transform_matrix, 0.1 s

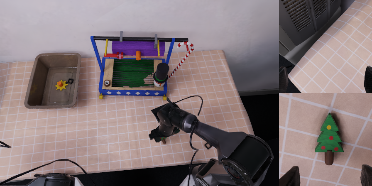R 167 -165 65, -14 -5 -99, 34 -94 0, 59. L 124 510 271, 47 48 -74, 69 -72 -3, 80. Camera 4 -29 856, 43 -5 -90, -8 -100 2
right matrix: 0.929 0.342 -0.139 0.167 0.338 -0.940 -0.050 -0.165 -0.148 -0.001 -0.989 0.065; gripper: 0.059
left matrix: 0.547 0.693 0.470 0.124 0.500 -0.721 0.481 0.510 0.672 -0.028 -0.740 0.271; gripper: 0.080

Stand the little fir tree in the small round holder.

left matrix: 0.532 0.700 0.476 0.125 0.508 -0.714 0.482 0.518 0.677 -0.015 -0.736 0.272
